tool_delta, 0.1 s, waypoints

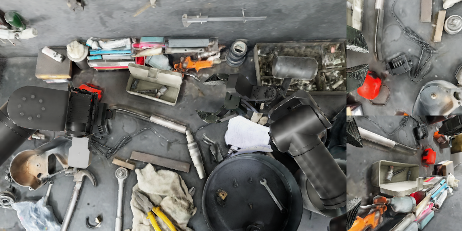R 75 908 263, -75 62 22, 28 0 96, 87. L -206 867 203, -2 97 22, -99 -5 13, 22. Camera 990, 0 98 22, 100 0 0

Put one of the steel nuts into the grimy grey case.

R500500499500501500501 L593575468501501500499
